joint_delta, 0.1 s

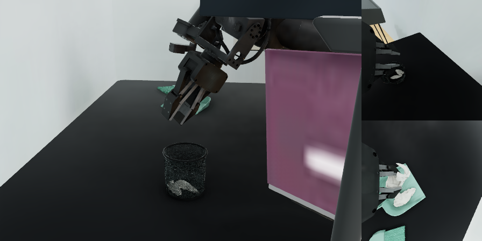R joints -46 -74 87 -133 -95 38 -45, 234 -214 52, 22 13 -97, 50 -86 0, 32. L joints 47 21 5 -158 -66 59 -62, 235 348 172, 54 15 -83, -56 -67 -48, 28. Camera 162 1009 401, 9 -94 -34, -100 -10 0

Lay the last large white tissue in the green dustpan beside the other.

R507509505515511494507498 L500500500500500500500501
